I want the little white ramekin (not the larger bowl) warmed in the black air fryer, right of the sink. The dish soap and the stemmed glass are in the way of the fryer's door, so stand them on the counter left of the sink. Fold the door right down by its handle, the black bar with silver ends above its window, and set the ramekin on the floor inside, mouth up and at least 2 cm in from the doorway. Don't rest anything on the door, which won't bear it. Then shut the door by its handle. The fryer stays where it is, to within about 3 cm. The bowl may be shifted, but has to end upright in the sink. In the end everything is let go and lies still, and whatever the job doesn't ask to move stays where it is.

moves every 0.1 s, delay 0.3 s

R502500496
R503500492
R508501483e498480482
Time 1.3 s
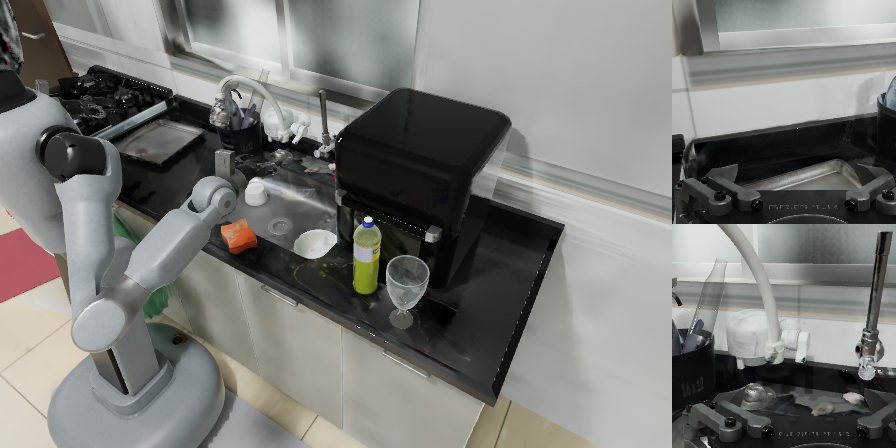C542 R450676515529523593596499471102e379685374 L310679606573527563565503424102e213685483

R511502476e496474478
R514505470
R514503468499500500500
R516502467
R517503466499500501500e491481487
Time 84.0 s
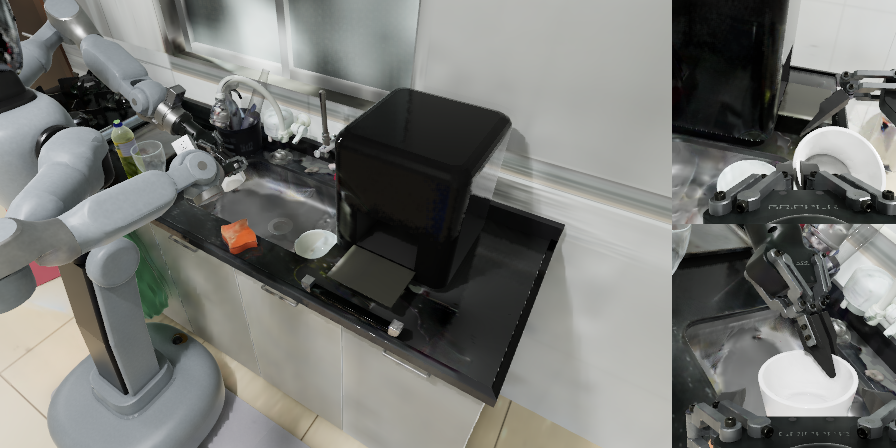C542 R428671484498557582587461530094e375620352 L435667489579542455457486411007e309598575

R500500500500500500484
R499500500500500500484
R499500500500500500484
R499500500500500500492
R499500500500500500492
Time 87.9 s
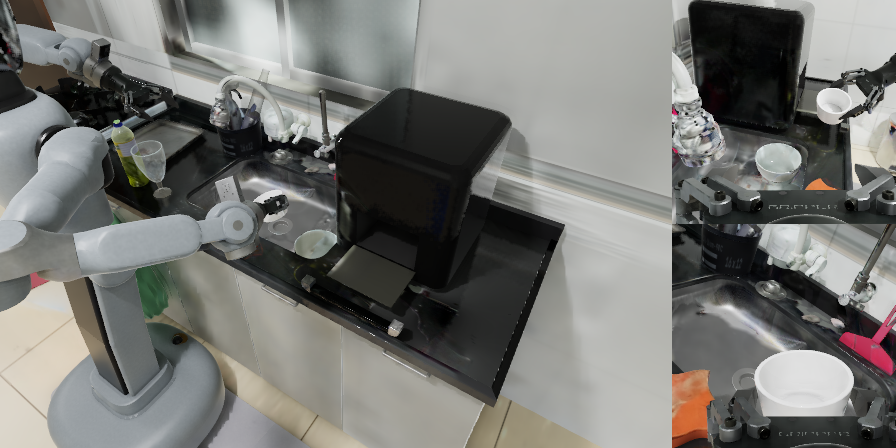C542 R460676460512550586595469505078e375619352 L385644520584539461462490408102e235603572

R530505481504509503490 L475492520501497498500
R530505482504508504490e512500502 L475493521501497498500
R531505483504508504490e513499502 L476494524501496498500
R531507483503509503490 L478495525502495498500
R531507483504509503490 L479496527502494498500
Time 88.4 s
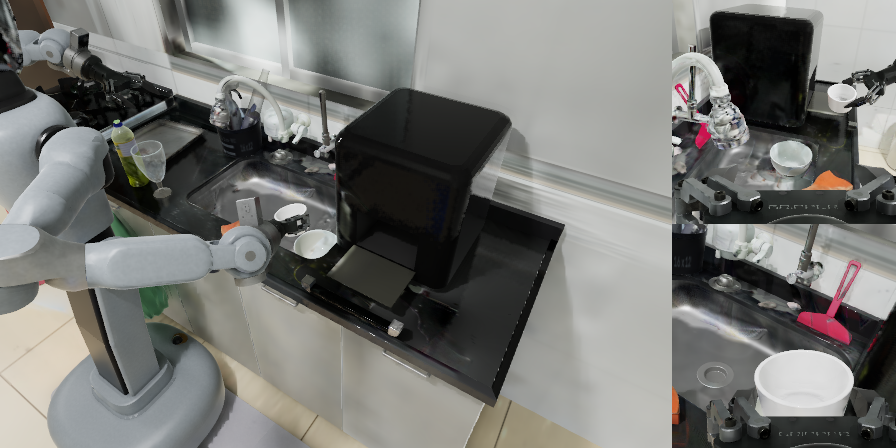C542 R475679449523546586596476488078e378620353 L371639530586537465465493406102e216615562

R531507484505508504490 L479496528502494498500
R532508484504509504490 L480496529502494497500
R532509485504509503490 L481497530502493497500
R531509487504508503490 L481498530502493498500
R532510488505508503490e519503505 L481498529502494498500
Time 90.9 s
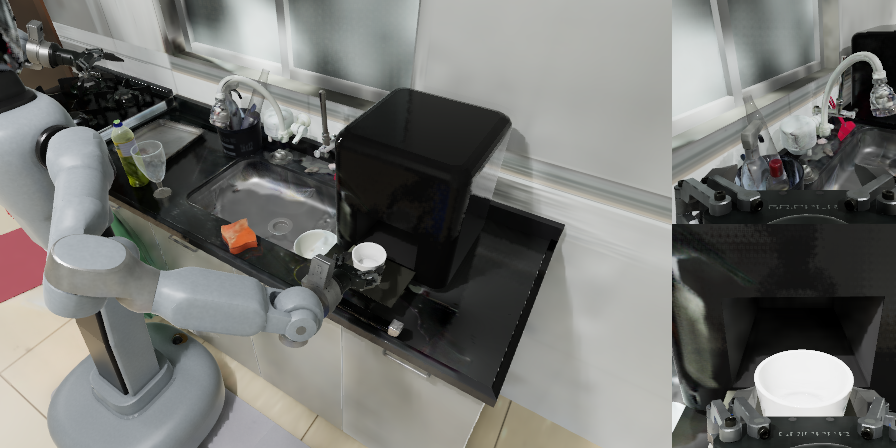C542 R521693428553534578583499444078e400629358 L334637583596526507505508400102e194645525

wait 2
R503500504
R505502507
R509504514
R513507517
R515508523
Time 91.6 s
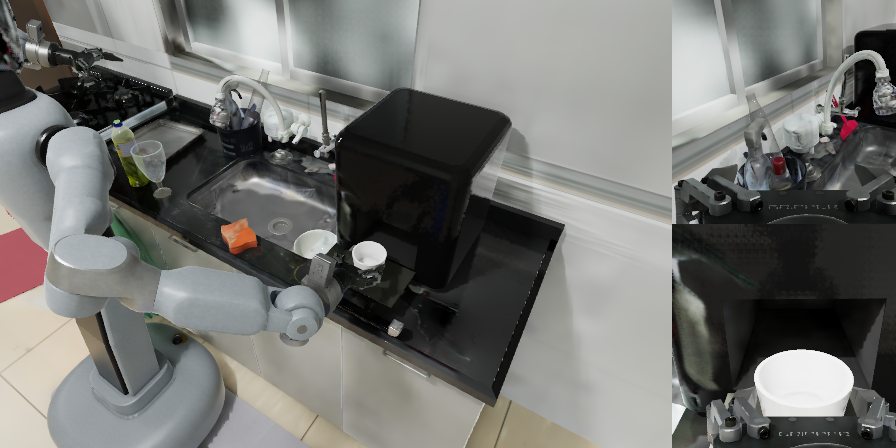C542 R521692429552533578583499445078e402630359 L333637584596526507505508401102e194643524

R517508525
R517507526
R517506525
R518505525
R518504525e524494516
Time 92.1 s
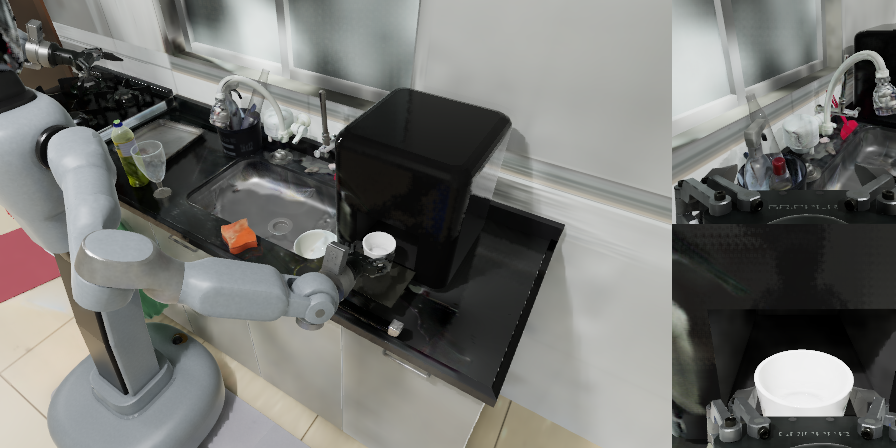C542 R529694440553533578583499445078e410631363 L333637584596526507505509401102e194643524

R518504524e524493517
R515505521
R511504514
R509505510
R509504509
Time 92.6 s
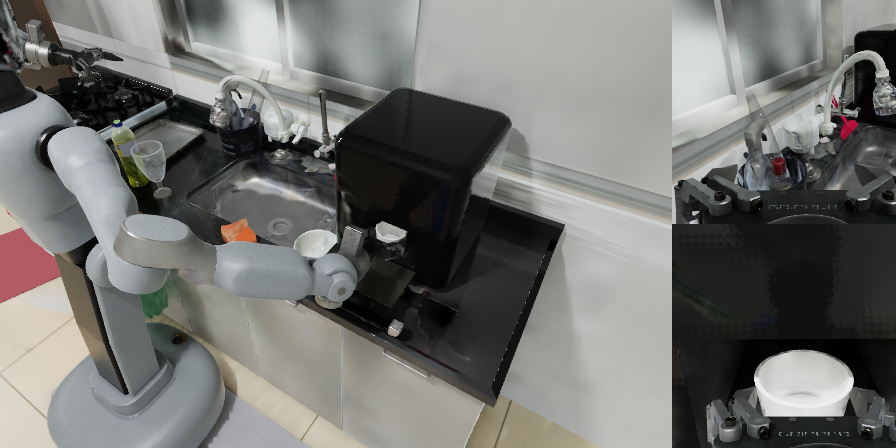C542 R538695454552533579583500445078e421630370 L333637584596526507505509401102e194643524

R508504509
R506504507
R504504503
R503504501
R504505502
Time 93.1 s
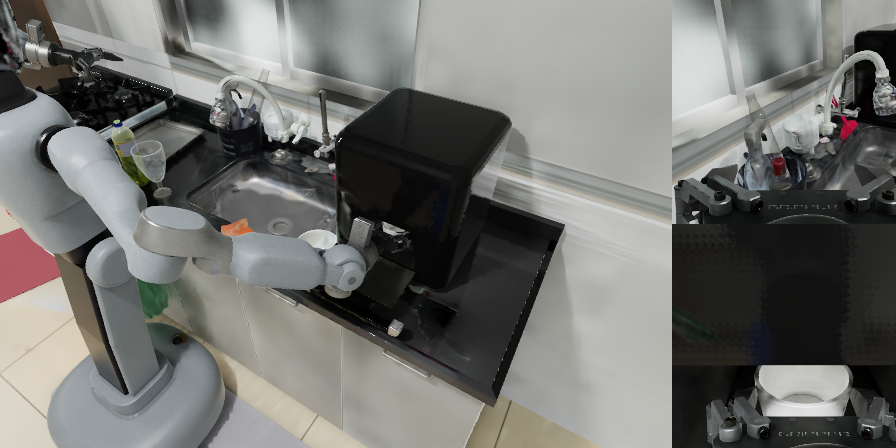C542 R542696460552533579583500445078e427630375 L333637584596526507505509401102e194643524

R504507503
R503506502
R502506499
R502506497
R501505497
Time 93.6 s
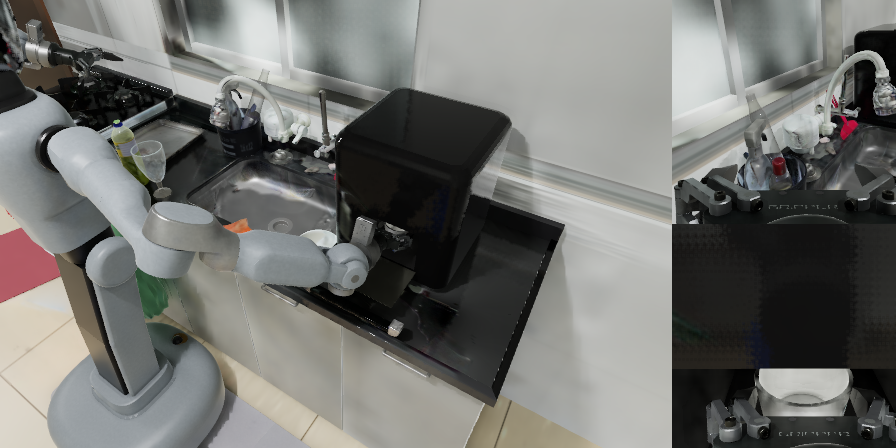C542 R543698463552533579583500445078e430630377 L333637584596526507505509401102e194643524

R500504498
R500503498
R500503498
R500503498
R500502498
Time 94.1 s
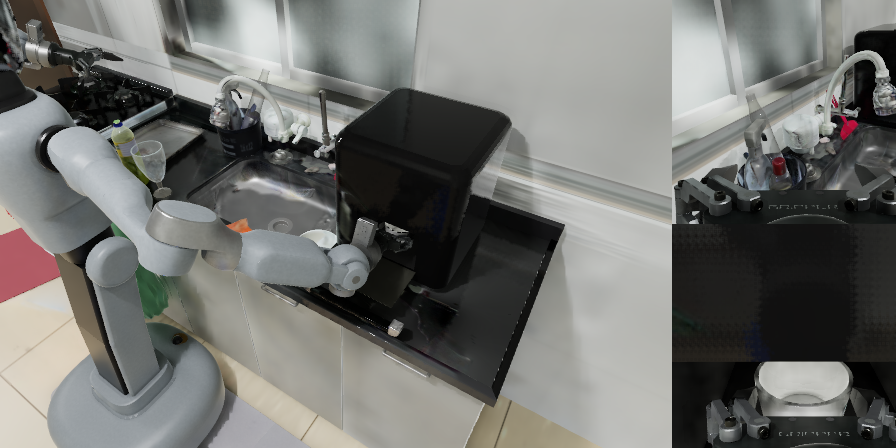C542 R544699463552533578583499445078e431629378 L333637584596526507505509401102e194643524

R500502498
R500502498
hold
hold
hold
R500501499500500501515
R500501499500500501515
R500500500500500500512
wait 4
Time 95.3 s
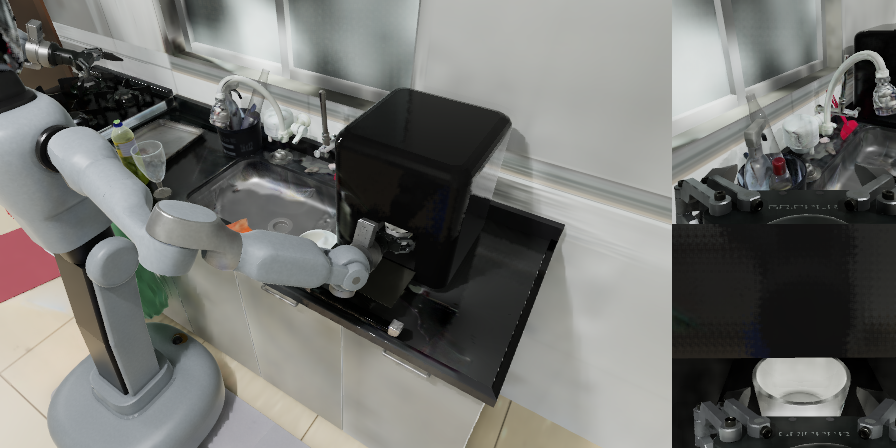C542 R544699462553533578583500444092e430629378 L333637584596526507505509401102e194643524

R497500497
R495500494
R490498485
R486497479
R484496473
R482496472
R482494472
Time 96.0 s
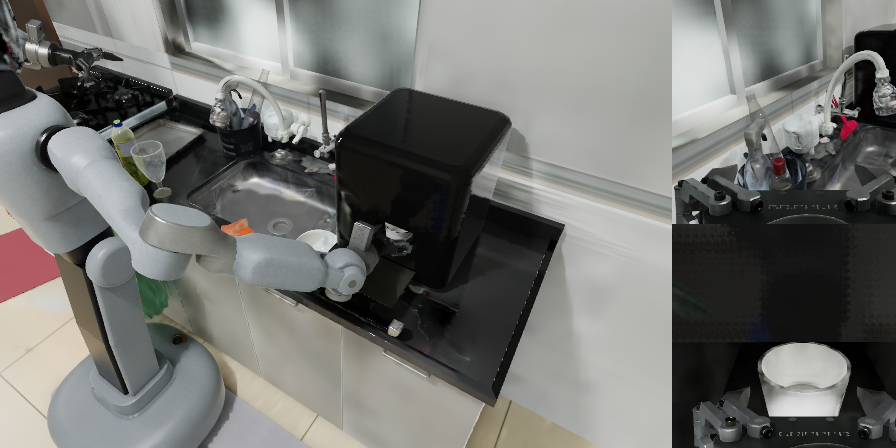C542 R541699459552534578583499445092e427630375 L333637584596526507505509401102e194643524

R482494472
R482493472e480490486
R482493472e480488487
R482493472497500498492
R482493472496500495492
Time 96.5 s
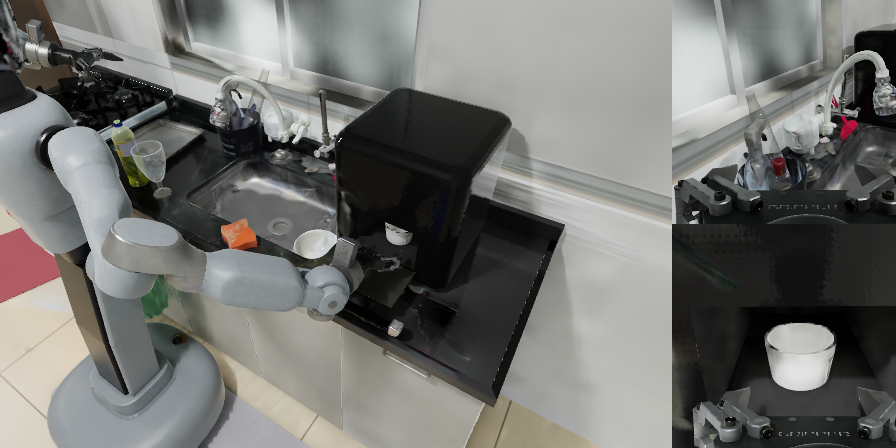C542 R532698445552534578583500445092e416629366 L333637584596526507505509401102e194643524

R482492474495499492484
R482493474492498490484
R484493477491498488484
R485493478490498486484
R484494481489498486484e479485493
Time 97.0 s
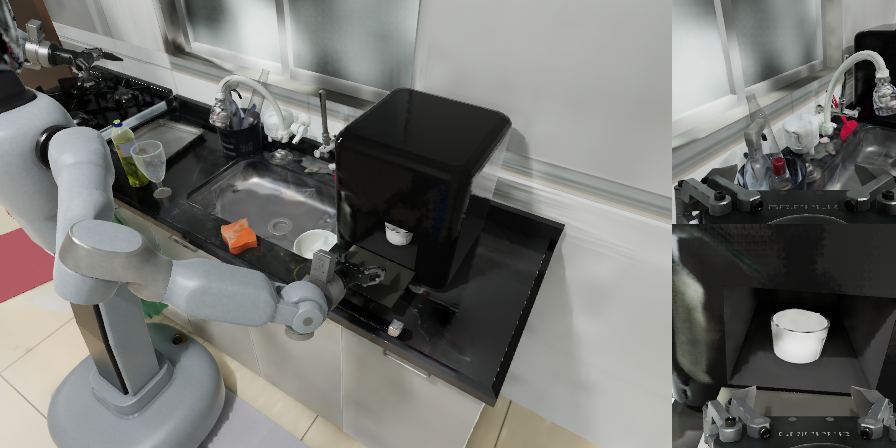C542 R522695431554535576584489446079e405624360 L333637584596526507505509401102e194643524

R485494481489498486484e479487494
R484496483489497486484
R485496483489498486484
R485499484489498486484
R485501486489497486488e472510492
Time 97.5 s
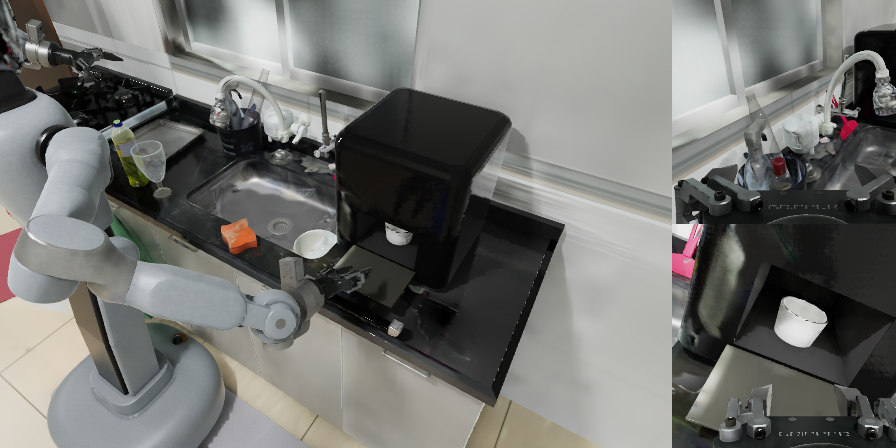C542 R514693420560536572579457456052e393618356 L333637584596526507505509401102e194643524

R485503488489498487493e471516492
R488502489490499486500
R486506491490498486500
R486508492490498487500
R486509493489499487500
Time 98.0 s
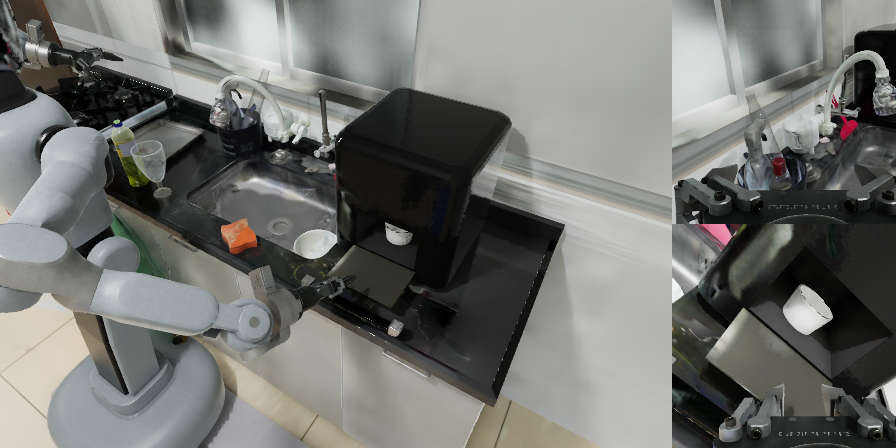C542 R507694412566535566566430472032e381620353 L333637584596526507505509401102e194643524

R487510495489499486500e475520498
R487512496489498487500e477522498
R488512495489499487500
R488512495489499486500
R487513496490499487500
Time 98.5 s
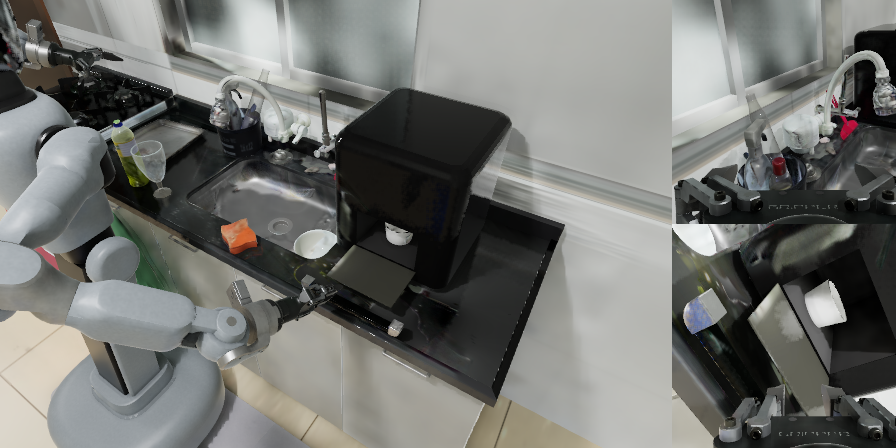C542 R500699408572532562546412493032e370626352 L333637584596526507505509401102e194643524

R489515497490499488500e490512501
R492514498491499489500e494510501
R495510500494499493500
R500508501497500496500
R504508501497500496500
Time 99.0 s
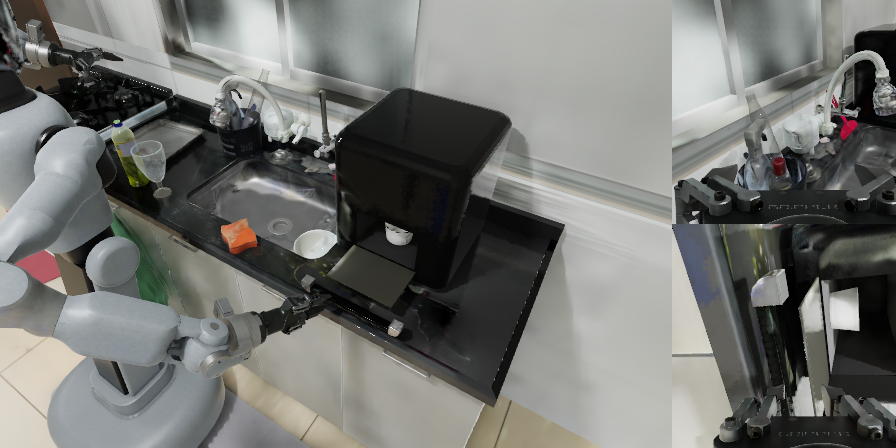C542 R494706406577527558523404514032e362634352 L333637584596526507505509401102e194643524

R504508501498500497500
R504506502498500498500
R503504501
R504503502499500499500
R505504502
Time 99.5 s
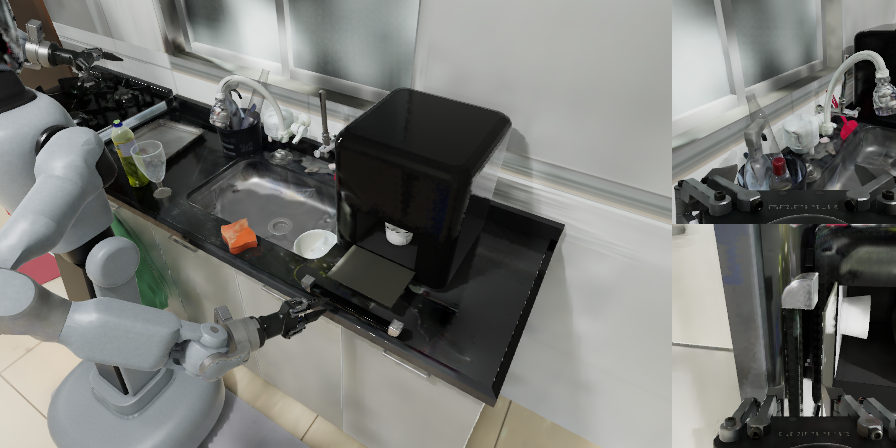C542 R494710407578525557516403520032e362638352 L333637584596526507505509401102e194643524

R505504503
R503502501
R502501500
hold
hold
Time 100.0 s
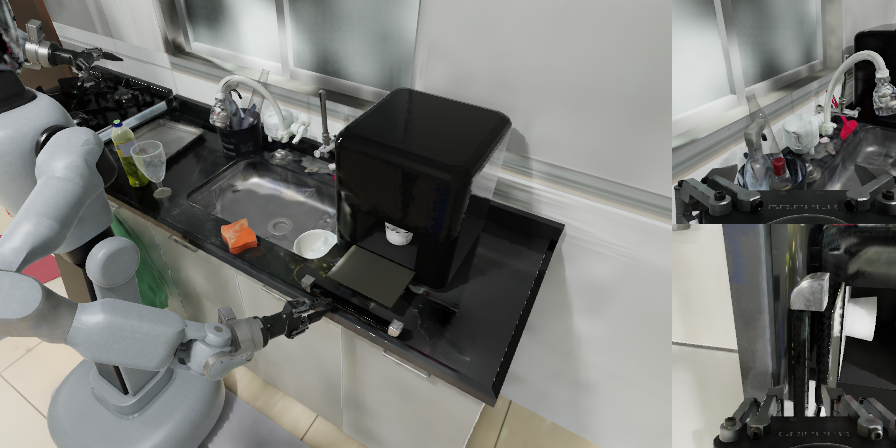C542 R496712408579525557515404522032e364640353 L333637584596526507505509401102e194643524

R503501500
R504501502
R508502505
R511503507
R513503509
R513504509
R513504508
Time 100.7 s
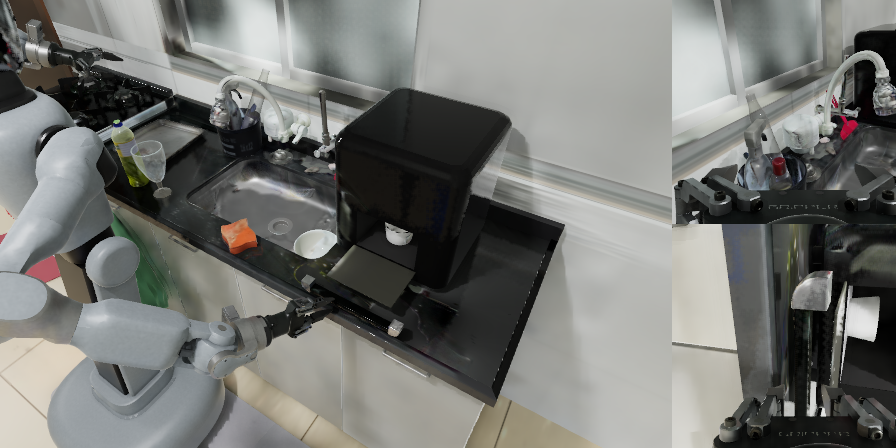C542 R498713410579525556515404522032e366641353 L333637584596526507505509401102e194643524

R513503508
R509502505
R506503504
R503503500500500500495
R501503500500500500495
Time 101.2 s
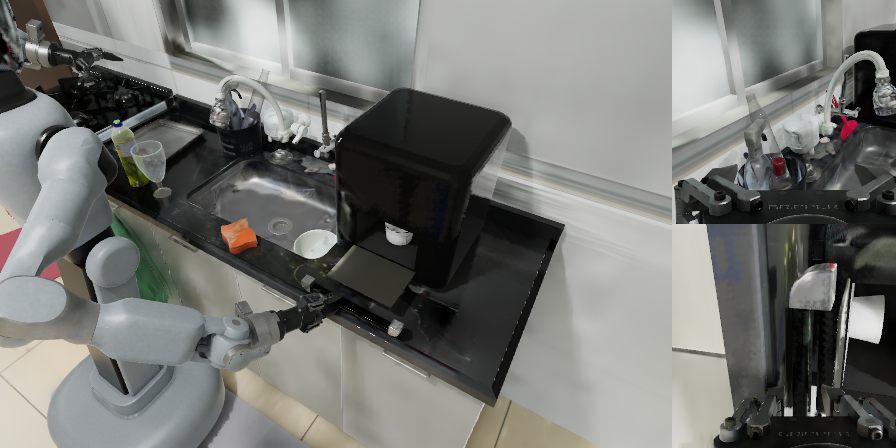C542 R504714414579525557515403522031e372644353 L333637584596526507505509401102e194643524

R500502499500500500490
R500501499500500500490
R500501499500500500490
R500500500500500500490
R500500500500500500491
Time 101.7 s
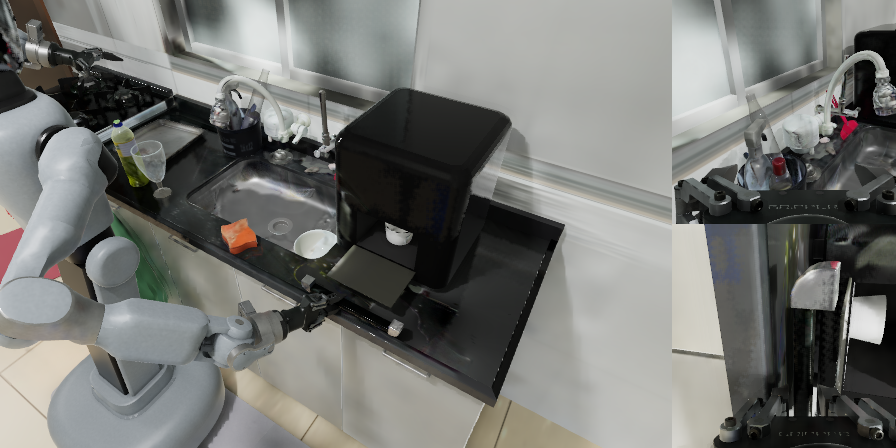C542 R505715415579524557514403521022e373645354 L333637584596526507505509401102e194643524

R500500500500500500492
R500500500500500500495
R500500500500500500495
R499497500499500500505
R499495499498500501500
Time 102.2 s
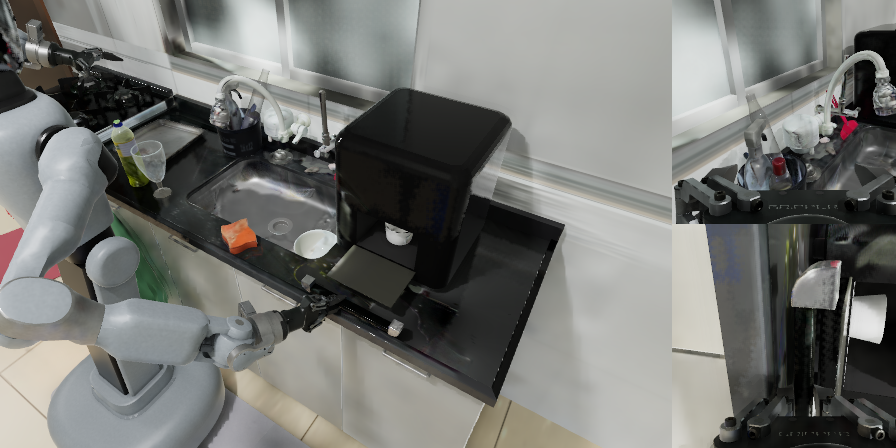C542 R505715415579524556514403521017e373645354 L333637584596526507505509401102e194643524

R499488499496500502500e500480497
R499482499495500503500
R498478500494500504500
R499475500494500503500
R500473501494500503500
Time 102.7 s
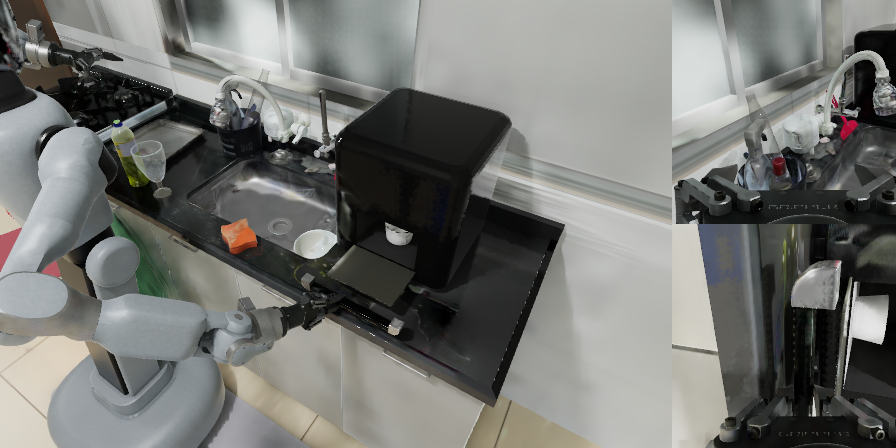C542 R505713414578529555517405526017e373641353 L333637584596526507505509401102e194643524

R501472503494500503500
R502471504494499503500
R503471506494499503500e503471501
R504471507494500503500e506471502
R505472509493500503505
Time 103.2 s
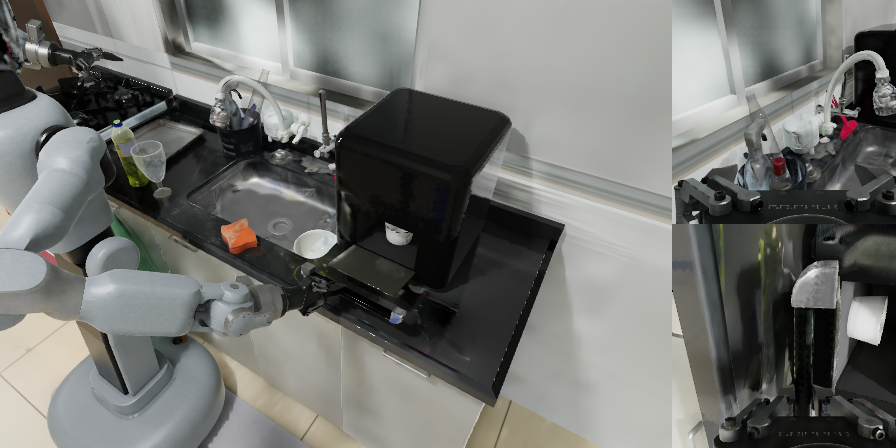C542 R505703414575542551525410537015e372628352 L333637584596526507505509401102e194643524

R507471511493499503500
R508470513494499503500
R509471515494499503500
R510471517493499502500
R512472519493499502500
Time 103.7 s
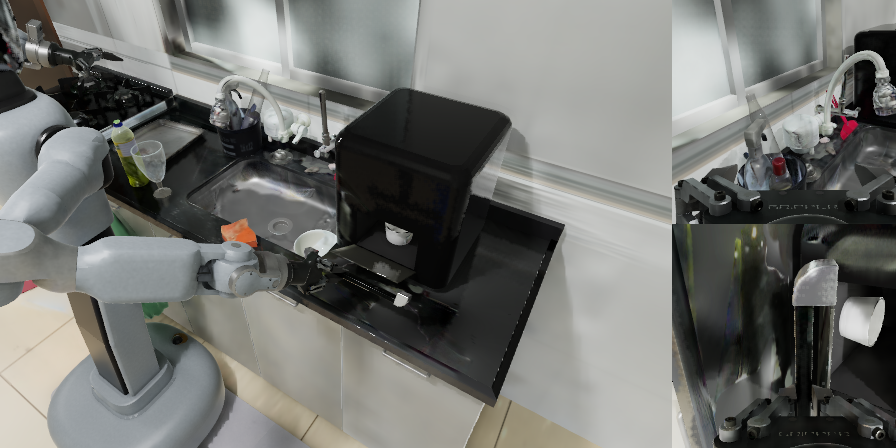C542 R506691417570556544534419548013e376615353 L333637584596526507505509401102e194643524

R514471522494499502500e523481508
R515472524494499502500e527482509
R515475525493499503500
R516477526494499503500
R517479527494498503500
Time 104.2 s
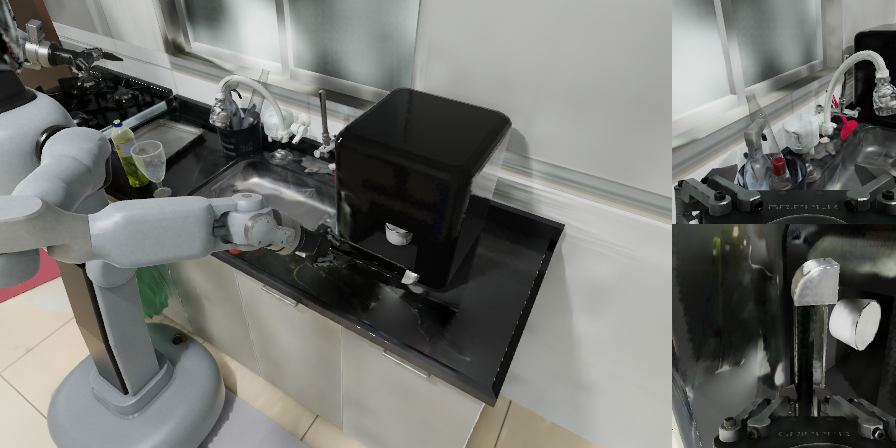C542 R510682422565567536541429558014e384608356 L333637584596526507505509401102e194643524

R517483527494498503500
R516485526495499503505
R514488524496500503500
R513491522497499502500
R512493520498499501505
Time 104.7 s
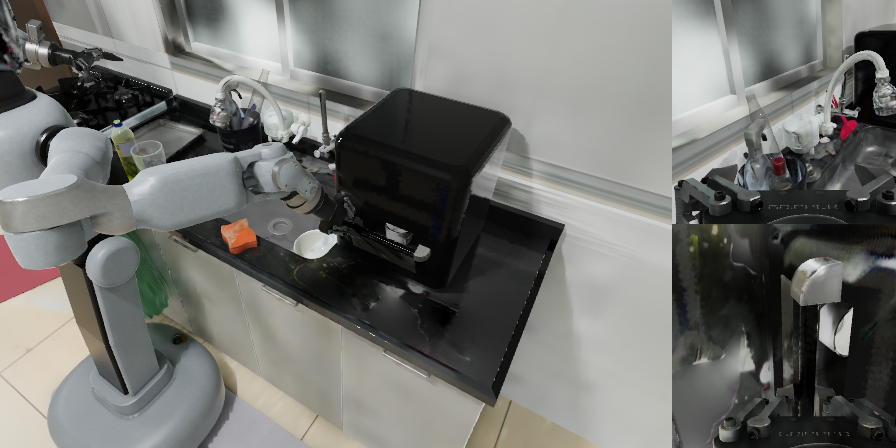C542 R516674431559577526546442568017e399605361 L333637584596526507505509401102e194643524

R510495517498499501500e520499512
R508496515498500501500e517498511
R507497513499500501505
R506498511
R504498508500499500500
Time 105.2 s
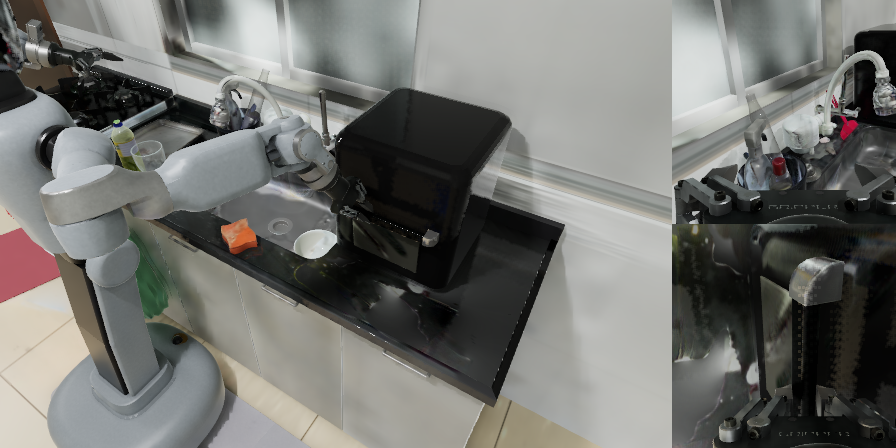C542 R522671439555581520548450572019e411606366 L333637584596526507505509401102e194643524

R502499505
R501499504
R501499503
R501499503
R501499503500500500514
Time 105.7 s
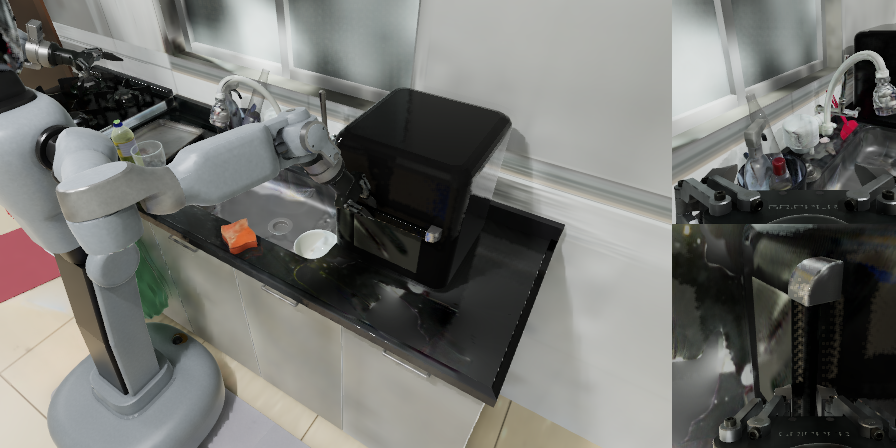C542 R523670441554582519548451572020e414606368 L333637584596526507505509401102e194643524

R501499503500500500509
R500500502501500500505
hold
hold
hold
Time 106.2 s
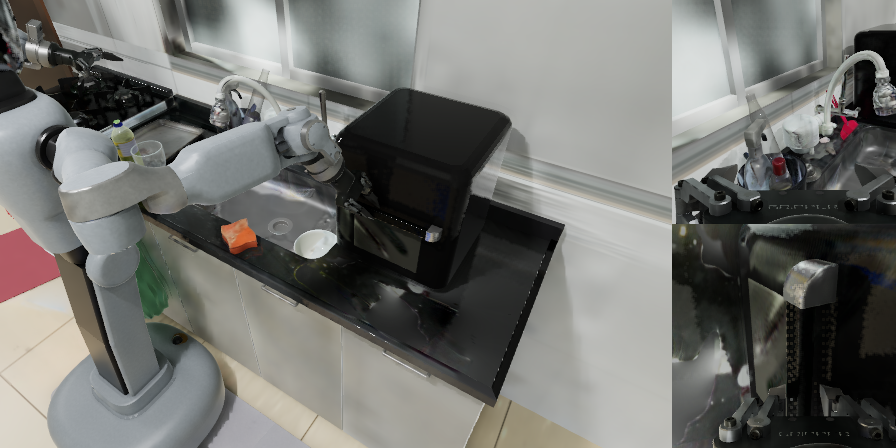C542 R524670442554582520548450572029e415607369 L333637584596526507505509401102e194643524

R498497498
R496495497
R492489495
R488485494
R484479490
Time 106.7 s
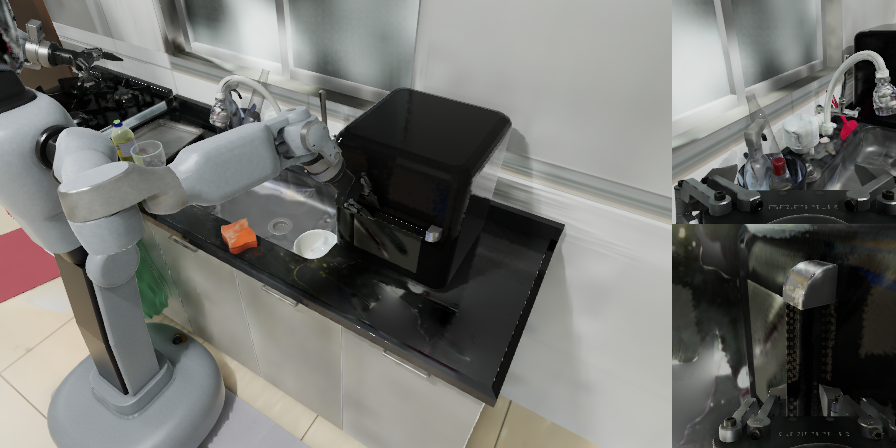C542 R523669442554581521548450572028e414606368 L333637584596526507505509401102e194643524

R480476488
R477473485501500498500
R476474484
R481481486501500499500
R487487491e480492495
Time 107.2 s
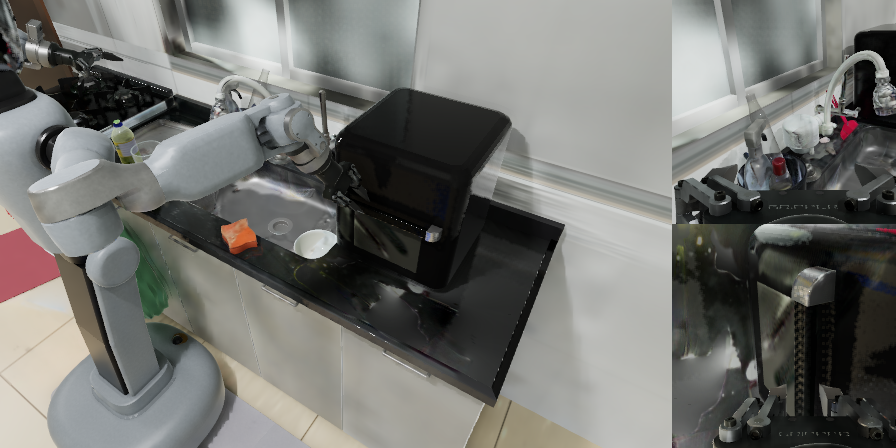C542 R516660438554581521548449571028e407603365 L333637584596526507505509401102e194643524

R493494496e489493498
R498498498
hold
hold
hold
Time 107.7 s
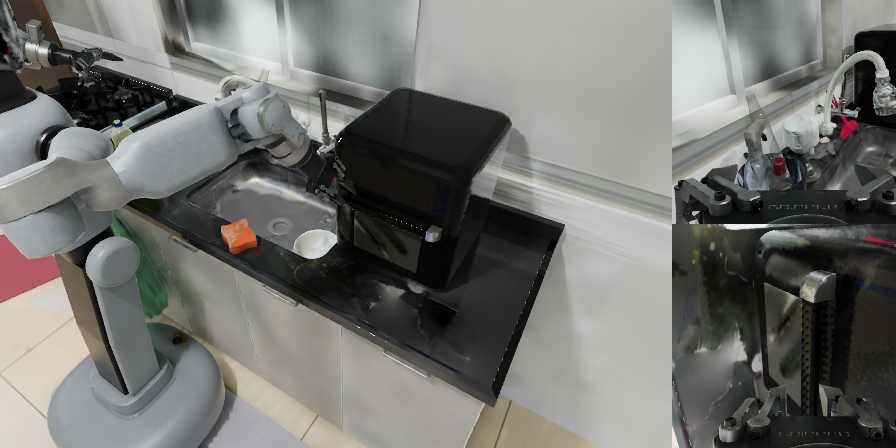C542 R509653433556580522548447570028e397600362 L333637584596526507505509401102e194643524

hold
hold
hold
hold
hold
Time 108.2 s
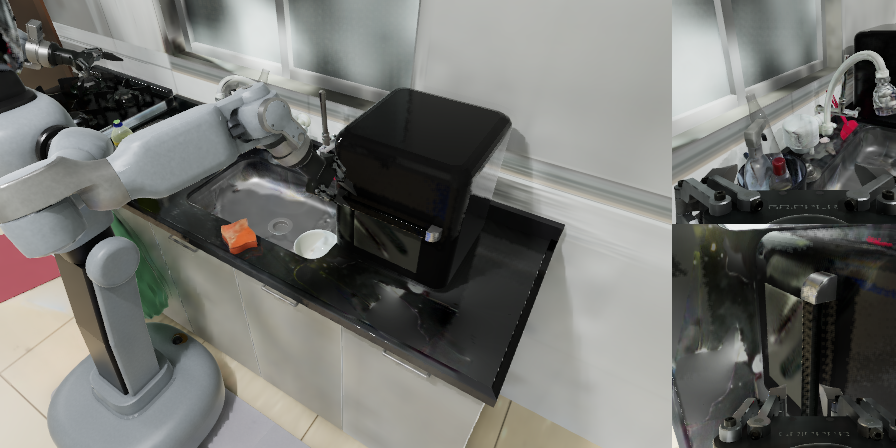C542 R509653434556580522548448571028e397600362 L333637584596526507505509401102e194643524

hold
hold
hold
hold
hold
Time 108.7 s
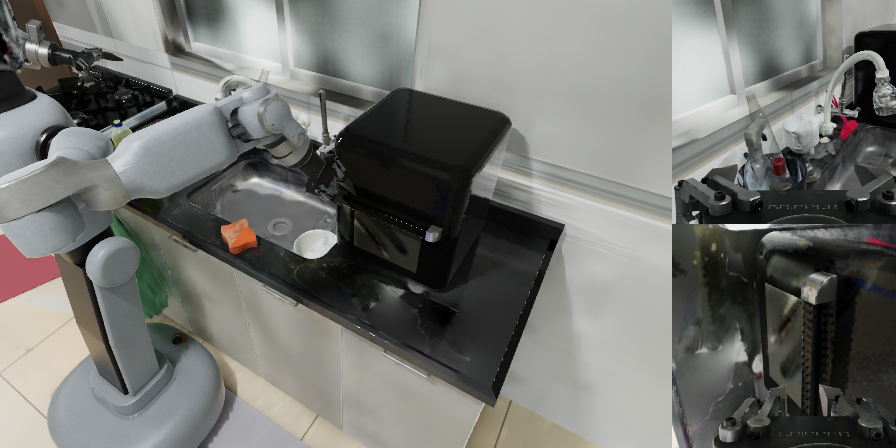C542 R509653434556580522548448571028e397600362 L333637584596526507505509401102e194643524

done
